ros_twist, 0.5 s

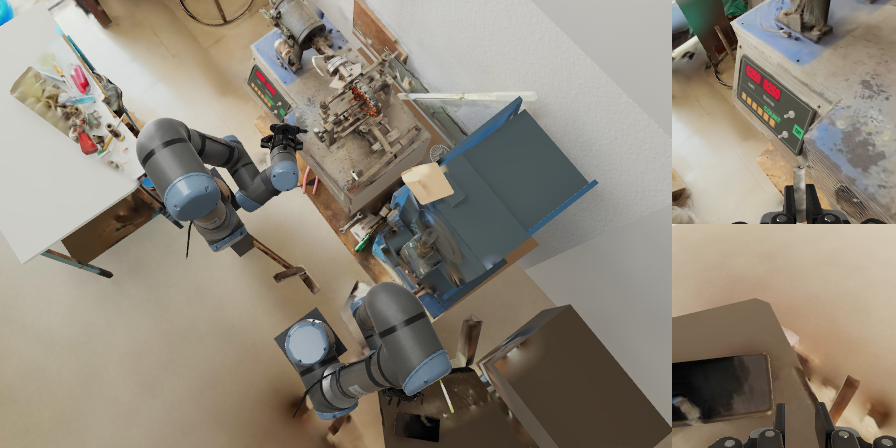R 105 -575 -101, -51 -42 -75, -62 79 -3, 24. L 307 299 69, 31 62 -72, 78 -60 -17, 11. Camera 42 -352 1831, 13 17 -98, 80 -59 0

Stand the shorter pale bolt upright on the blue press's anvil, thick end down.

right_twist: {linear: {x: 0.000, y: 0.000, z: 0.000}, angular: {x: 0.00, y: 0.00, z: 0.00}}
right_gripper: {position: 0.024}
left_twist: {linear: {x: 0.034, y: -0.274, z: 0.018}, angular: {x: -0.13, y: -0.44, z: -0.74}}
left_gripper: {position: 0.000}
